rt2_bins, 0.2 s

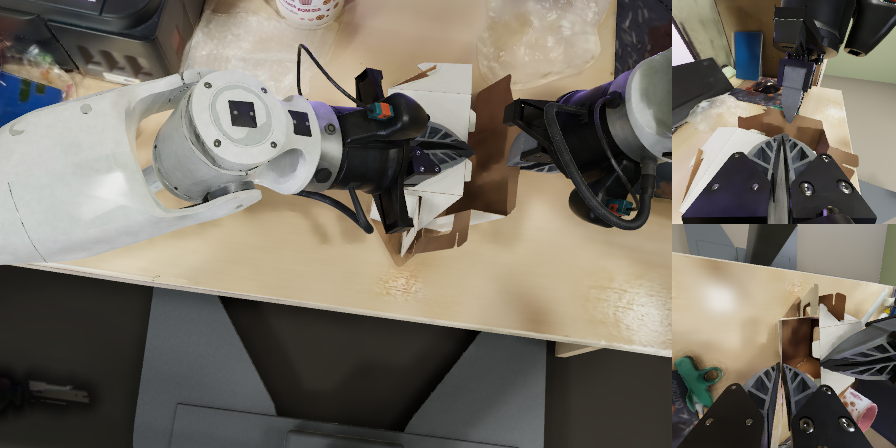R 368 -120 117, 3 40 -91, 4 91 40, 2. L 357 -59 129, 25 -81 -52, -96 -30 0, 0. Camera 105 22 811, 24 3 -97, 13 -99 0

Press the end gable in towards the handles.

0 128 128 128 128 128 128 255 122 134 133 128 128 128 255
